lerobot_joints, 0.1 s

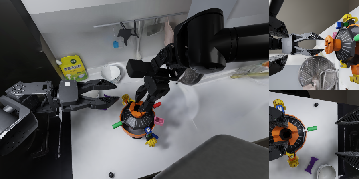R joints -133 -33 120 -110 -88 41 34, 411 -9 238, 0 42 -91, 100 0 0, 33. L joints -135 65 -141 -111 -91 8 50, 418 73 355, 0 -97 -26, 100 0 0, 40. Camera 143 81 766, 54 -15 -83, -26 -97 0
{"right_j1.pos": -133.5, "right_j2.pos": -32.5, "right_j3.pos": 120.0, "right_j4.pos": -110.3, "right_j5.pos": -87.6, "right_j6.pos": 41.5, "right_j7.pos": 33.5, "right_grip.pos": 36, "left_j1.pos": -135.0, "left_j2.pos": 65.2, "left_j3.pos": -141.3, "left_j4.pos": -111.3, "left_j5.pos": -90.6, "left_j6.pos": 8.2, "left_j7.pos": 49.5, "left_grip.pos": 43}

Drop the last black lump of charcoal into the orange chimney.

{"right_j1.pos": -133.5, "right_j2.pos": -32.5, "right_j3.pos": 120.0, "right_j4.pos": -110.2, "right_j5.pos": -87.5, "right_j6.pos": 41.5, "right_j7.pos": 33.7, "right_grip.pos": 36, "left_j1.pos": -135.0, "left_j2.pos": 65.2, "left_j3.pos": -141.3, "left_j4.pos": -111.3, "left_j5.pos": -90.6, "left_j6.pos": 8.2, "left_j7.pos": 49.5, "left_grip.pos": 43}
